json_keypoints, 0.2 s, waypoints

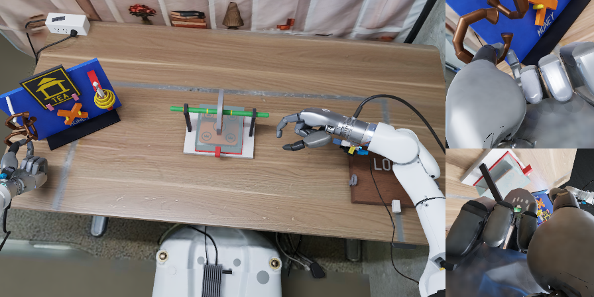R 493 -158 199, -34 66 -67, -91 -40 7, 25, tips -60 -146 231, -57 -180 230, -28 -136 138, -7 -141 132, 7 -153 121. L 493 583 110, 100 1 10, 9 -35 -93, 5, tips -58 159 215, -59 175 217, -32 148 126, -15 158 120, 5 161 111. Camera 110 -17 1036, 39 2 -92, 5 -100 0
{"right": {"points": [534.6, -237.9, 278.5, 514.1, -149.2, 197.0, 472.6, -167.6, 200.1], "thumb": [-60.0, -145.9, 230.7], "index": [-57.4, -180.2, 229.9], "middle": [-28.2, -136.3, 137.8], "ring": [-6.8, -140.8, 132.4], "little": [6.8, -152.6, 120.7]}, "left": {"points": [373.3, 582.2, 98.6, 493.9, 578.3, 98.4, 491.5, 587.3, 122.1], "thumb": [-57.9, 159.3, 215.5], "index": [-59.4, 175.2, 216.7], "middle": [-31.8, 148.4, 125.7], "ring": [-15.4, 157.5, 120.1], "little": [4.8, 161.5, 111.0]}}

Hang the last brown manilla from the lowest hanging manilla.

{"right": {"points": [534.4, -237.8, 278.5, 515.2, -148.7, 196.8, 471.3, -168.1, 200.1], "thumb": [-59.6, -146.7, 230.5]}, "left": {"points": [372.8, 583.3, 99.0, 493.2, 580.9, 101.1, 491.3, 587.9, 119.8], "thumb": [-58.2, 159.0, 215.7], "index": [-59.6, 175.8, 217.0]}}
